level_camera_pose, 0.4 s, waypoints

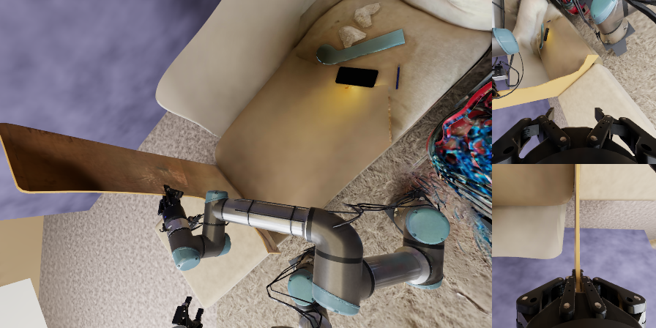R -673 716 -36, -65 37 66, -72 0 -70, 8. L -598 812 -481, -10 75 65, 12 66 -74, 88. Camera 1207, -42 90 7, 91 42 0
R332679241435537566428500430008 L351703130490575565512566426088

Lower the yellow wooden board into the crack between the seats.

R332708241435538566428500430000 L351703130490575565512566426087
